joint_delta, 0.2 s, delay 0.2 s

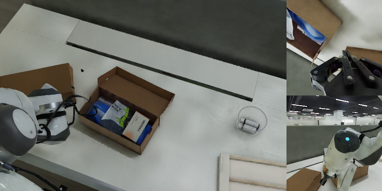R joints 77 37 -39 -125 -70 170 89, 486 344 84, 59 -13 -80, -32 87 -38, 0. Camera -11 -160 1253, 47 17 -86, 34 -94 0

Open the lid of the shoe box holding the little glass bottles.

R628676361582312616843501
